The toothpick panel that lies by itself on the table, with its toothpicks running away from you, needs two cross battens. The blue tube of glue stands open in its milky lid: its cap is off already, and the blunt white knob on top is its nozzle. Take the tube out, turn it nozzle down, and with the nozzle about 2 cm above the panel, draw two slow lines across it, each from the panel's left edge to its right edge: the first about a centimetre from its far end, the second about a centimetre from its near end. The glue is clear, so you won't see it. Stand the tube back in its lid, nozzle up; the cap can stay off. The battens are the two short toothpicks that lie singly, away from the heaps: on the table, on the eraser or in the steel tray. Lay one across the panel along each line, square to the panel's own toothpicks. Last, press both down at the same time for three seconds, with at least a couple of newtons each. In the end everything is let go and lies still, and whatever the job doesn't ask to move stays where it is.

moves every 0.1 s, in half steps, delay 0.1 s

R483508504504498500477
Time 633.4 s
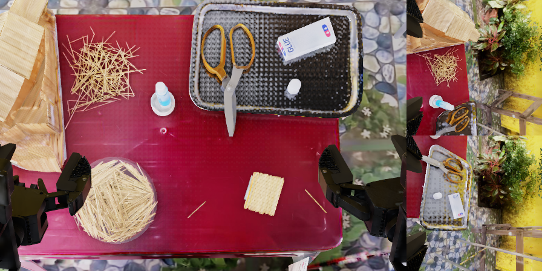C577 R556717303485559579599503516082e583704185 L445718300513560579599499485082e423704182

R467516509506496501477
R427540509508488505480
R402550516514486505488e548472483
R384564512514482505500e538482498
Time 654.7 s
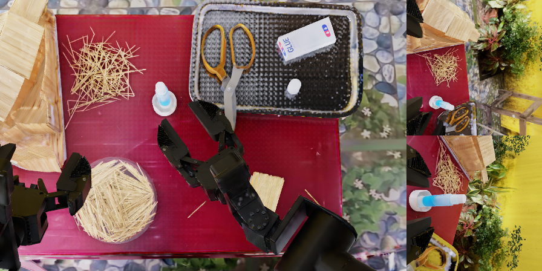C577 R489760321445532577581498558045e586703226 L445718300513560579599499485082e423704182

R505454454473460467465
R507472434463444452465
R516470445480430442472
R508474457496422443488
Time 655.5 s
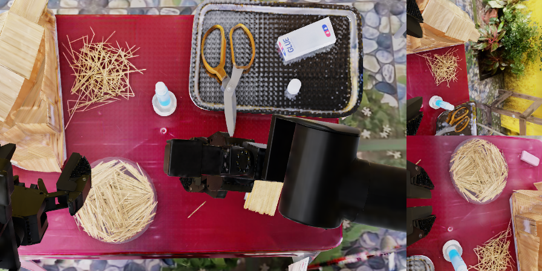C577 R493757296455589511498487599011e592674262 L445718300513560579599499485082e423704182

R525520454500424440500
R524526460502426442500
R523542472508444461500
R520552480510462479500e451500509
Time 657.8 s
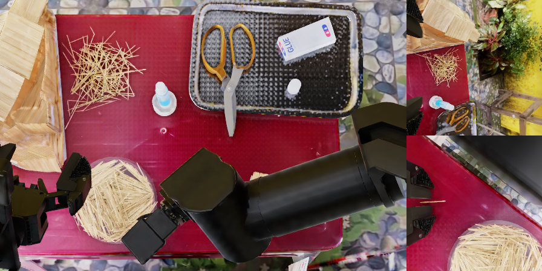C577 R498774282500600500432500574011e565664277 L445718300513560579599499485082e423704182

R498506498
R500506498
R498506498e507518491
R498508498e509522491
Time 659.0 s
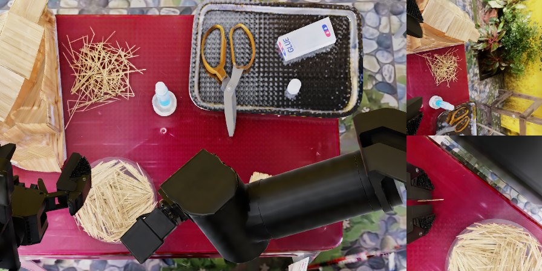C577 R498775283500600500432500573004e566667276 L445718300513560579599499485082e423704182

R502498500
hold
hold
R500486500
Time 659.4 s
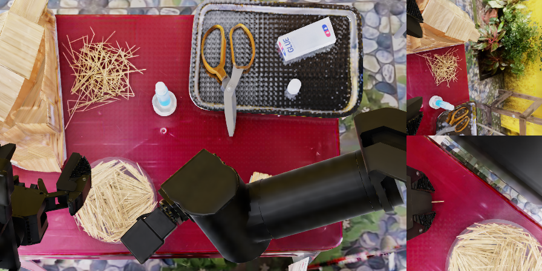C577 R498775283500600500432500573000e566667276 L445718300513560579599499485082e423704182

R502474500
R516456502
R530446501
R520464502
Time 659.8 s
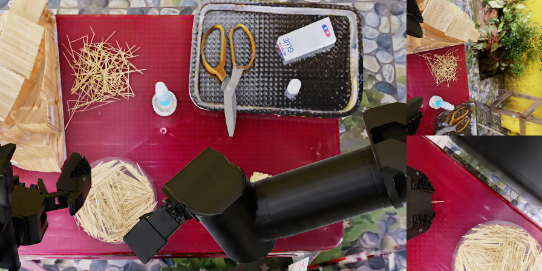C577 R500769283500600500432501573000e569664277 L445718300513560579599499485082e423704182

R502486500
R498498498
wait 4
R516490500
R532482499
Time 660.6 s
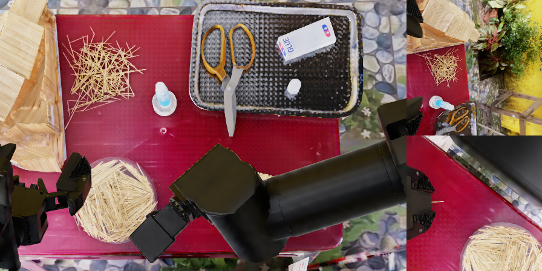C577 R502766283500600500432500573000e572661277 L445718300513560579599499485082e423704182

R544486501502536500500
R546494499500572500500
R545500491498588502500
R547500493500590502500
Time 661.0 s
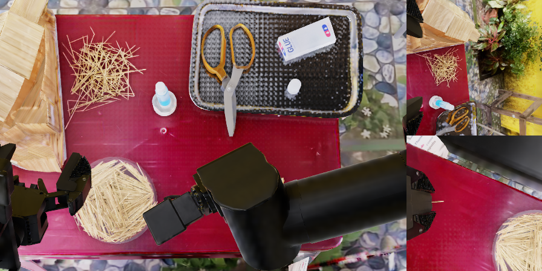C577 R512763284501600501460500592000e579665274 L445718300513560579599499485082e423704182

R545506491500590502500
R542504506502590502500
R545516511502578500500e523504488
R555526510502570500500
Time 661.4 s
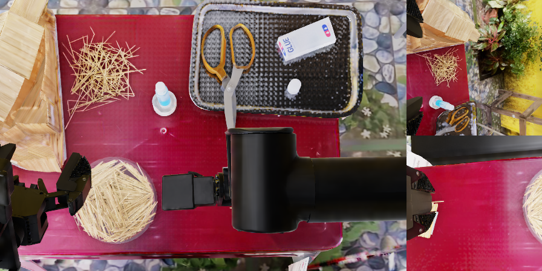C577 R519765282500600500502500600000e582672269 L445718300513560579599499485082e423704182

R548526507500554500500e534502485
R534528501498532498500e522486498
R519516512502510496500
R506506503
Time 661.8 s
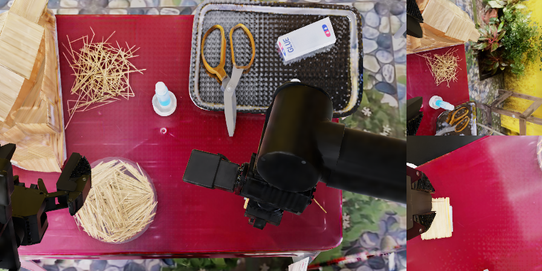C577 R525770282500600500530500595000e586673267 L445718300513560579599499485082e423704182

hold
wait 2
R502506502
R504512500
R504514500
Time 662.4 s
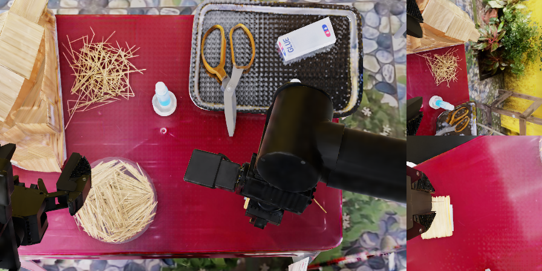C577 R526770283500600500530500595000e586672267 L445718300513560579599499485082e423704182

R504514498e501476514
R504516498e498472516
R508510505
R504508500
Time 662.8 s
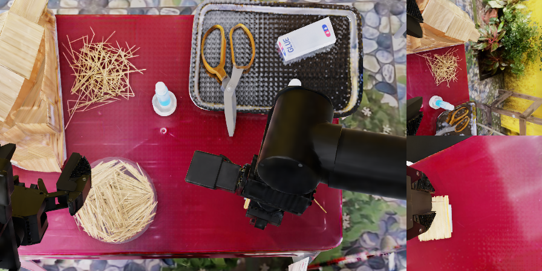C577 R526773282500600500530500595000e586669269 L445718300513560579599499485082e423704182

R500506500
R500506500e497482510
R500506500e497480512
R504504504
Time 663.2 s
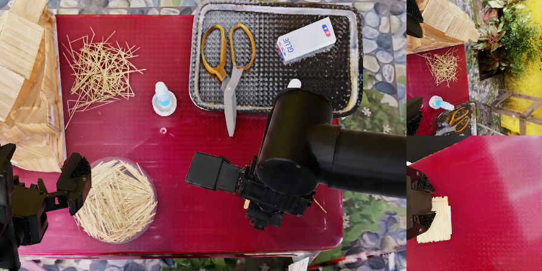C577 R526774282500600500531501595000e585668270 L445718300513560579599499485082e423704182

R500500500
R500500500
hold
hold
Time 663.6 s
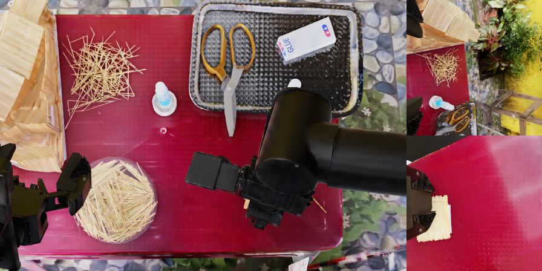C577 R526774282500600500530500595000e585667271 L445718300513560579599499485082e423704182

hold
R500500500
R500498500500500500514
R500498500500500500511
R500500500500500500509
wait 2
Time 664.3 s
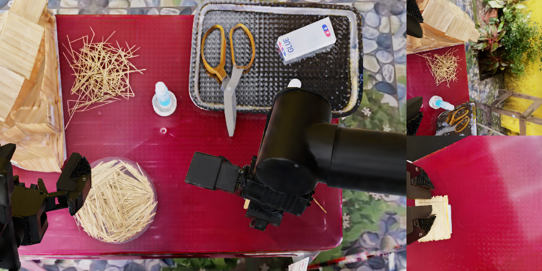C577 R526774282500600500530500595009e585667271 L445718300513560579599499485082e423704182

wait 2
R500484500
R500466500
R500474504e505476509
R500490504e501482508
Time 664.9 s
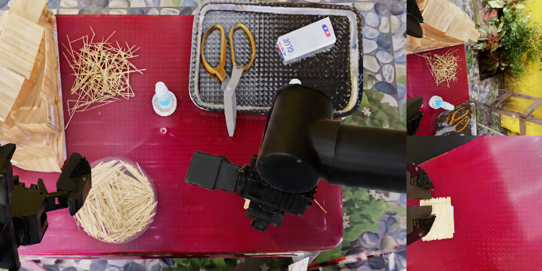C577 R526771282500600500530500595010e585665271 L445718300513560579599499485082e423704182

hold
hold
hold
hold
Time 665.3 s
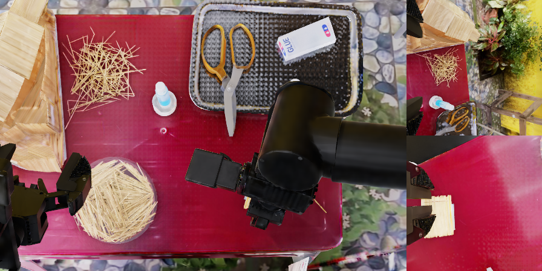C577 R526770283500600500530500595010e586663272 L445718300513560579599499485082e423704182

R508488499500504500500
R518474502500508502500
R552472507500530502500
R576474508500548500500
R592494507500560498500
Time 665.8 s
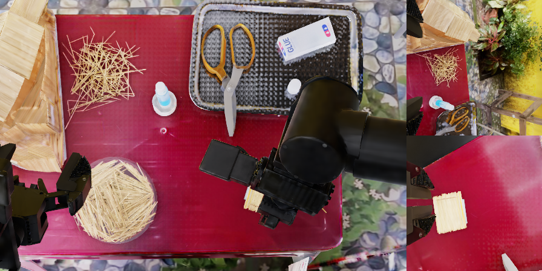C577 R530766282499600500539501592010e591661270 L445718300513560579599499485082e423704182

R588506505500562500500
R572518501500542500500
R554522502500522500500
R528518497498510502500
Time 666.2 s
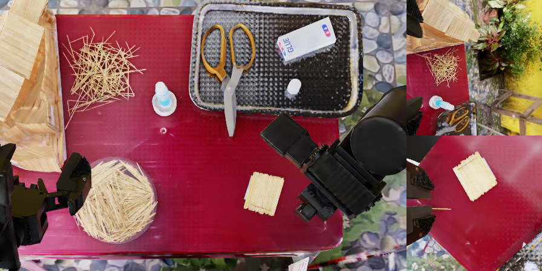C577 R548766284500600500571500570010e606660260 L445718300513560579599499485082e423704182

R522514498498508500500
R510508501
R506504501
hold
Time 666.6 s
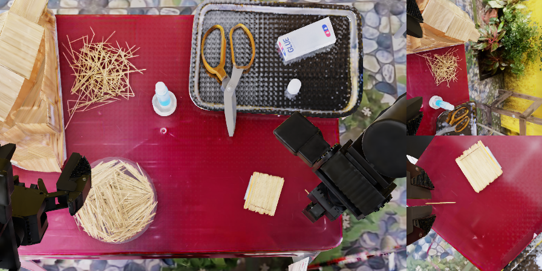C577 R551768284500600499574501567010e608661258 L445718300513560579599499485082e423704182

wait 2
R502506500
R500510504
R498512504
R496512504500502500500
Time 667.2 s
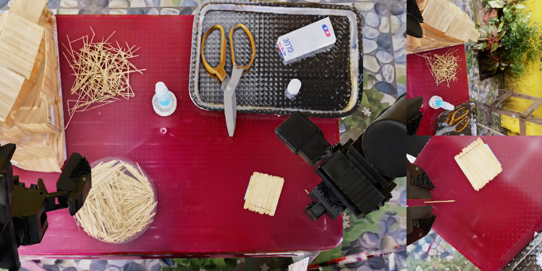C577 R552770284500600500575501567010e608661258 L445718300513560579599499485082e423704182

R496514502
R498514502
R498514500
R498514500500502500500
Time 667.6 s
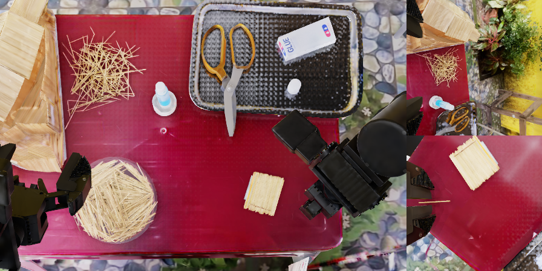C577 R551772285500600500575501566010e607662259 L445718300513560579599499485082e423704182

R498512500
R500510498
R500508498
R498508498
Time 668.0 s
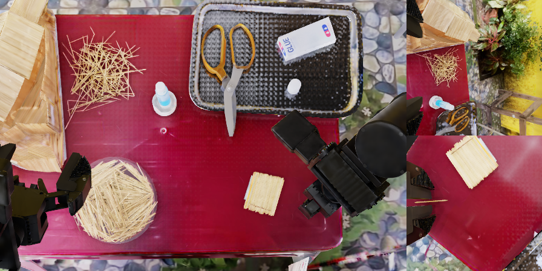C577 R551774286499600500576500565010e606663259 L445718300513560579599499485082e423704182

R498508498
R500508498
R500508498
R500506498
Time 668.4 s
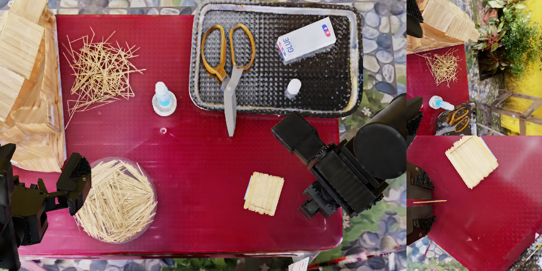C577 R551775286499600500576500565010e606664259 L445718300513560579599499485082e423704182

R500500500
hold
R500498500
hold
R500498500500500500489
R500500500500500500489
R500500500500500500493
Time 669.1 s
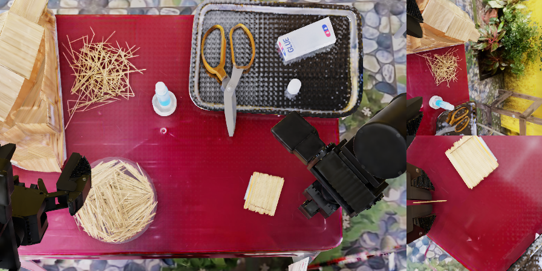C577 R551775286500600500576500565003e606664259 L445718300513560579599499485082e423704182

hold
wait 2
R500486500
R498474500
R487456511
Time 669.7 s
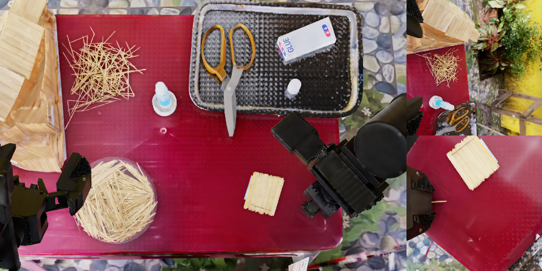C577 R551774285499600499576501565000e606664259 L445718300513560579599499485082e423704182

R472444517
R478462518
R491486509
hold
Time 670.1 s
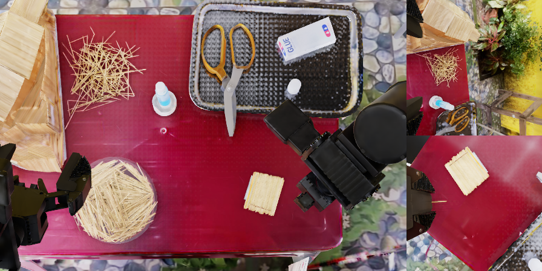C577 R547766287499600500576501565000e605660261 L445718300513560579599499485082e423704182

hold
R489492507
R477484512
R458486522502470500500
R449492529502440500500
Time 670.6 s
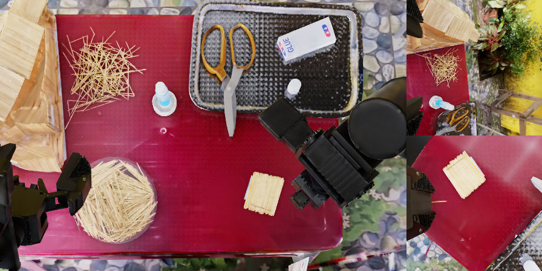C577 R545764287499600499576501565000e604660262 L445718300513560579599499485082e423704182

R441498528500430500500
R445504527500432498500
R458520516500458498500
R469532509500480498500
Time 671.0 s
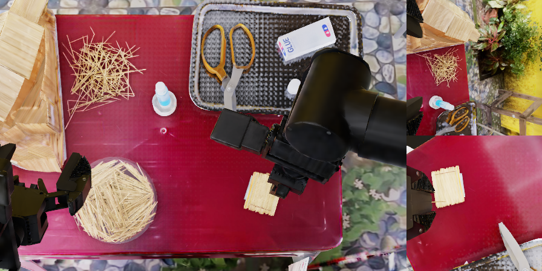C577 R533765294500600500537500593000e590659272 L445718300513560579599499485082e423704182

R487532507500492498500
R492522499
R500512500e493492505
R500506500e495490506
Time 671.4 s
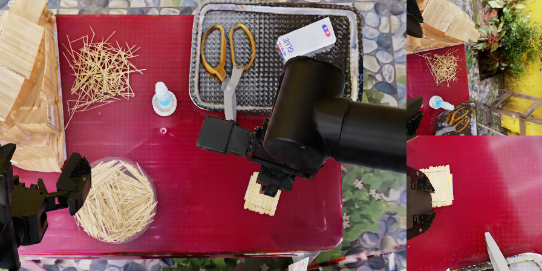C577 R530770295500600500531500595000e585660274 L445718300513560579599499485082e423704182

hold
hold
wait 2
R498504502
R498510502
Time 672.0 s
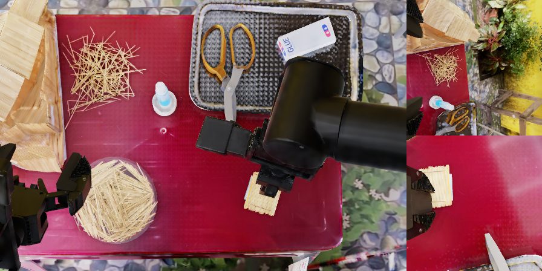C577 R530770295500600500531500595000e585659274 L445718300513560579599499485082e423704182

R500514500
R502516496
R500516496
R500510496
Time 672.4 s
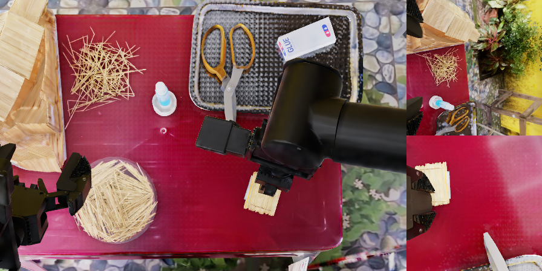C577 R530772296500600501531499595000e584660274 L445718300513560579599499485082e423704182

R500508496
R500506498
R500508498
R500506496
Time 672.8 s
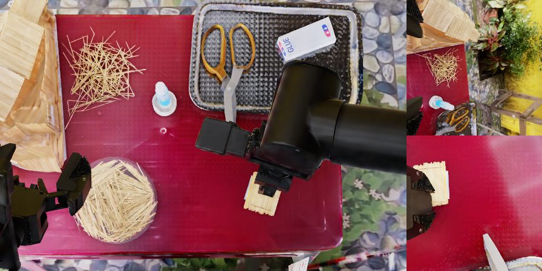C577 R530774296500600501531499595000e583661274 L445718300513560579599499485082e423704182

R500506496
R500506496
R500508498
R500508498
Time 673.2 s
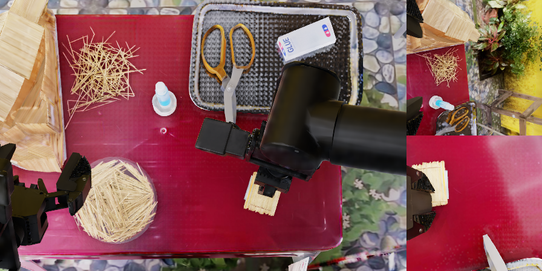C577 R530774295500600500531500595000e583661274 L445718300513560579599499485082e423704182

R500500500
hold
R500498500
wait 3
R500498498500500500514
R500498498500500500511
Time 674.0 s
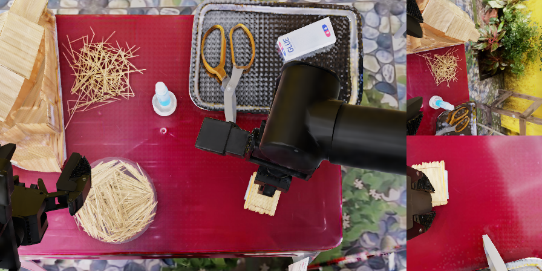C577 R530774295500600500531500595001e583661274 L445718300513560579599499485082e423704182

R502500500500500500509
hold
hold
hold
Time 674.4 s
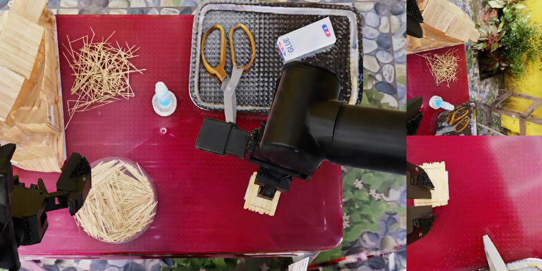C577 R530774295500600500530500595009e583660274 L445718300513560579599499485082e423704182

hold
R500484500
R500468500
R498474502
R496488504
R500498498
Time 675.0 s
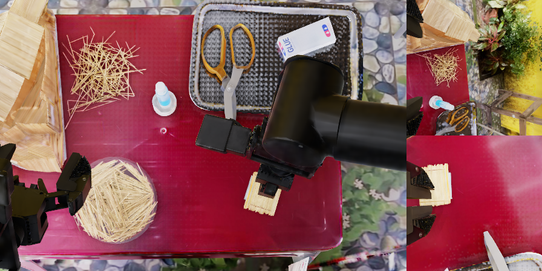C577 R530770296500600500530500595010e584659274 L445718300513560579599499485082e423704182

hold
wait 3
R496502496500500500534
R495504491500500500534
R495506485500500500527
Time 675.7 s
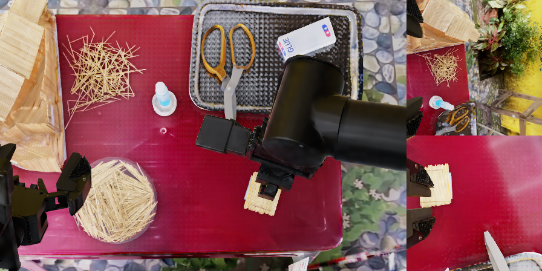C577 R530770295500600501531499595024e584659274 L445718300513560579599499485082e423704182

R494506481498500500511
R494508483
R493508485
R493508485e498496502
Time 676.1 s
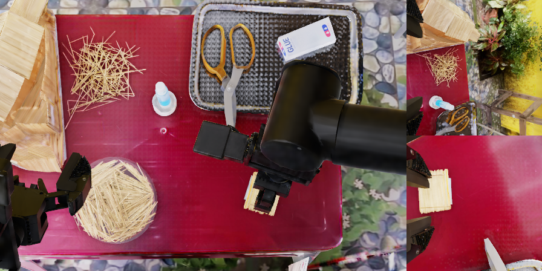C577 R529771293501600500531499595043e584660274 L445718300513560579599499485082e423704182

R494506483e498494504
R497506488
R497506490
R495510487
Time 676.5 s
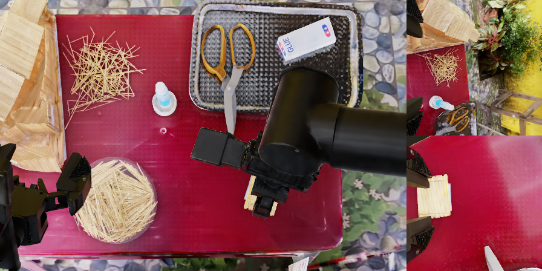C577 R528772291501600500531500595043e584660274 L445718300513560579599499485082e423704182

R493510485
R495510487
R497510494
R498510496
